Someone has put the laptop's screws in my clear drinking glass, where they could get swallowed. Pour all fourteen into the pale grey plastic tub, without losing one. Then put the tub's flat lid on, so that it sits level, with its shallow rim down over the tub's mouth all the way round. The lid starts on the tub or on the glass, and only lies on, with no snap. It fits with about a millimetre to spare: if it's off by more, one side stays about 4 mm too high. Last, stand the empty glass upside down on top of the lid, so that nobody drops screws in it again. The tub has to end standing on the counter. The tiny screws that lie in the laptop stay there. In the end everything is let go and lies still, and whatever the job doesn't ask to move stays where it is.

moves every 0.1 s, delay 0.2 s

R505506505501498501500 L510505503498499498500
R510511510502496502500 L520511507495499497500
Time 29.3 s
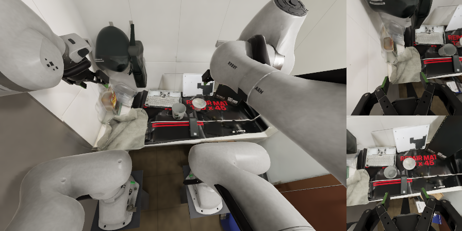C550 R555582371495587549599500510088e558539220 L418582356495588547599499512087e452537210

R513517515503495503500 L529516511493499496500
R513517516504494503500 L530515513492498495500
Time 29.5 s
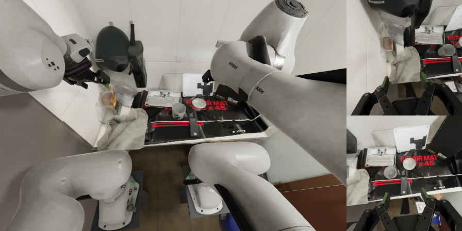C550 R556583372494587550599500512088e559538221 L421583357496589546599498512087e451536211

R511514514504495503500 L526513510493498495500
R512515514504494503500 L527513510493499494500
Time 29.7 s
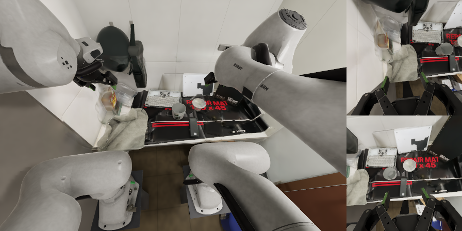C550 R559586375490585551599502516088e561537222 L427586359499591541599495514087e450532214

R513517516504493503500 L529515510493499493500
R515520518504493504500 L532516512492500492500
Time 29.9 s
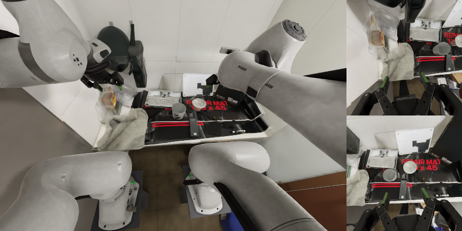C550 R561589378486584553598504520088e564535224 L432589361502593536599492515087e449529219

R509513512503496502500 L519509508495500496500
R508512512503495502500 L518509508496500495500
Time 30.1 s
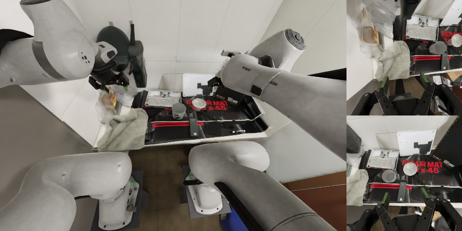C550 R564593381482582555597505524088e567533227 L439593363507595531598488516087e447525223

R511515513504494503500 L524512507495499492500
R515523518504492505500 L534519511492500489500
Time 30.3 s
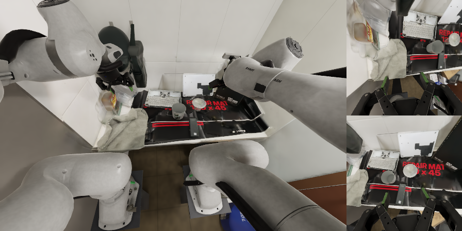C550 R566596383479580556596506528088e571531231 L442595365510596528598485517087e445522228

R507513513503495503500 L519510510495500494500
R508512513503495503500 L518508509496501493490
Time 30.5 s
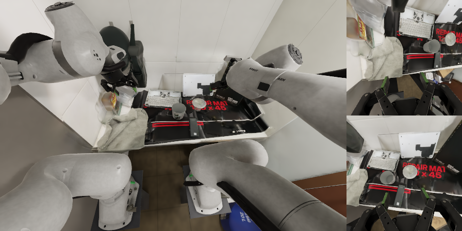C550 R569600386474578557594508532088e575530233 L448598366516596524596480518087e444520231

R512517514505493503500 L524511507495501490490
R514523517505492504500 L529517509494501488493
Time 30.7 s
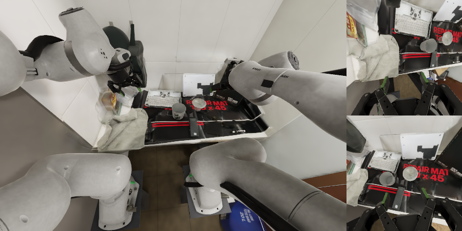C550 R570602388470577557593509536088e580529238 L452600368520596520595476518086e443517237

R512523520505491505500 L526515513495501488487
R513523519506490505500 L527512511495501486487
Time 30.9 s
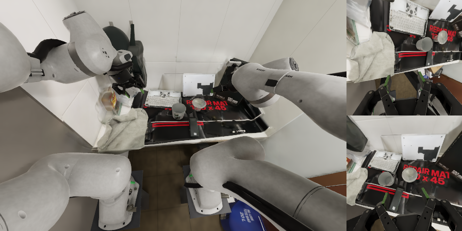C550 R573607391465574558591510541088e585530241 L458603369528595516593469519077e441516241

R513522516505492505500 L523511508496501488487
R510521517505492505500 L521513509497501488481
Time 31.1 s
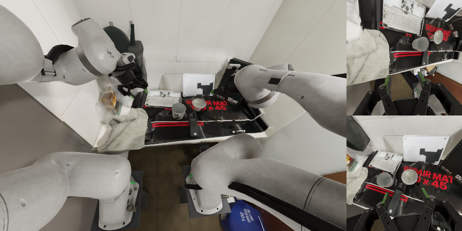C550 R576611394460571558587511547088e592531246 L463606372536592513590462520073e440514248

R511523517506490505500 L523511509498501485487
R510521514505492505500 L519510507498501487490
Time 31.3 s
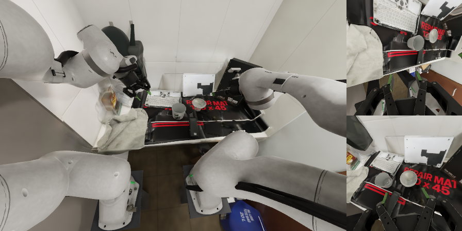C550 R578616398454567558584512553088e600534251 L468609373544589509587455521063e439512254

R508521515506492505500 L518511508498501488487
R509523514506490504500 L521509508499500485488
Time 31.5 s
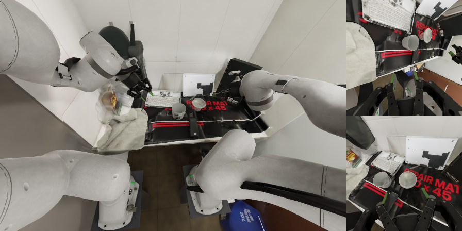C550 R580621401448563557580513559088e607538255 L472611375553584508582446521051e438512258

R507521511504492505500 L516509506499500487490
R507521513505491505500 L514510507500500487488
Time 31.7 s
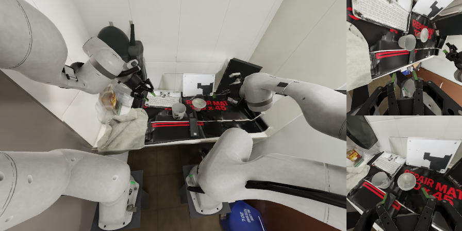C550 R582625403443560556576513564088e613544258 L476613376560579507577440522044e438511263

R507523512506490504500 L519506507501500484489
R506520509504493504500 L513507505502500488491
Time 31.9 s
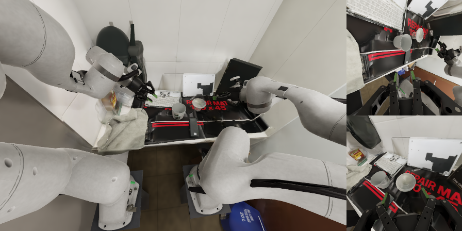C550 R583630406437555555572513569088e619551262 L479615377568574506571433522037e437511268

R505521512505492505500 L511511506502499489495
R503522509506489504500 L515504506503498485495
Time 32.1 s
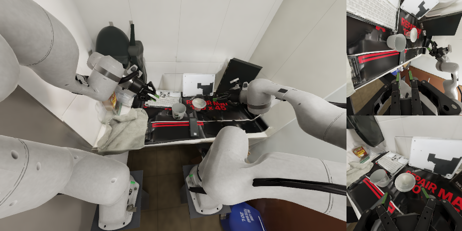C550 R584634408432551553566513574088e623556264 L483617378575566507563425522027e438511272

R505531512507487507500 L517510506505498480500
R505534515508488508500 L515514507505498482500
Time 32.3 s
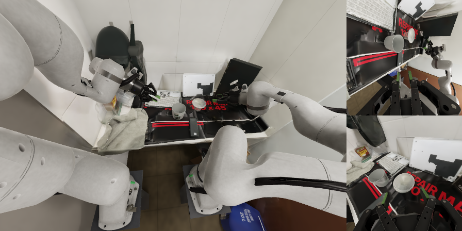C550 R585638409428548550562512578088e627563268 L485618379580559508556420521024e438511276

R501530511507488506500 L514507507507497482500
R501527508507487505500 L512507506507496483500
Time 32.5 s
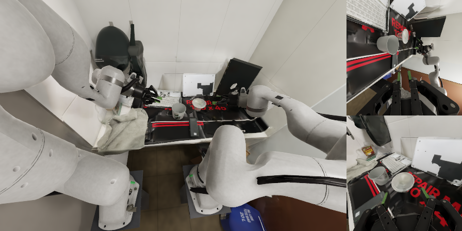C550 R585645412421541546554510584088e630573272 L488621380587547511545413519022e439512282

R501517505504492503500 L507505503504497489500
R499516505504493504500 L505504502504498491500
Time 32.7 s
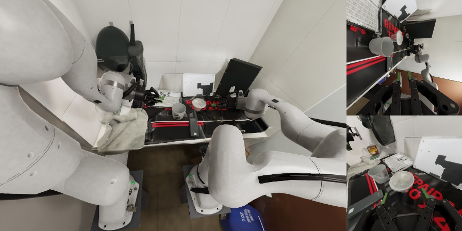C550 R585651413416535541546508589088e632582277 L491622381592535515533407516022e440513288

R498514502505493503500 L505500503506497491500
R499518503504492504500 L505505502506496490500
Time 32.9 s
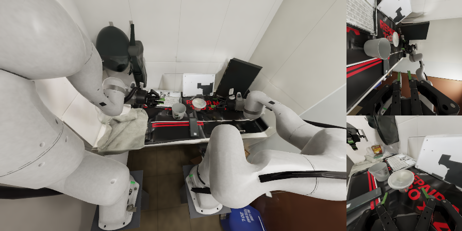C550 R585655415412531537540506591088e633588281 L493623382594528518525404514022e441514293

R500513505502496502500e499505519 L503506501503498494500
R499507502502496502500e499495517 L503501502503499495500
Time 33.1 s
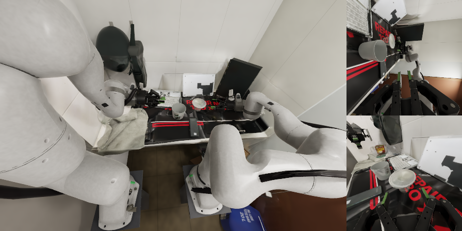C550 R585658415410528533535504593088e633591283 L494623382596520521518402510022e442515295

R499505500502496502500 L501500502503498496500
R498509501502496502500 L502503501503498495500
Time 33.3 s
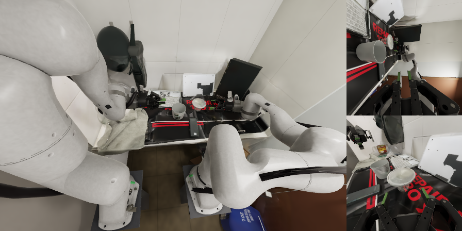C550 R584660416408526531533503594088e633594287 L495624383596516523514401508022e442516299

R498510503502497502500 L502503501503498496500
R499507501502497501500 L502501502503498496500
